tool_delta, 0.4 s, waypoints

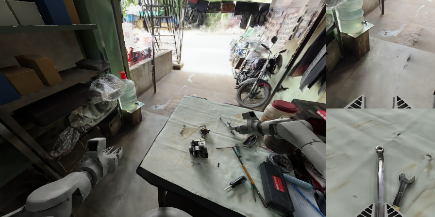R 491 624 616, -15 71 69, 98 0 21, 7. L -220 492 343, -1 59 81, 100 0 2, 30. Base. Camera 649, 0 59 81, 100 0 0

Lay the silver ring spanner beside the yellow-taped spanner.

R556446441526508462493 L527591535465507539501 B500500500
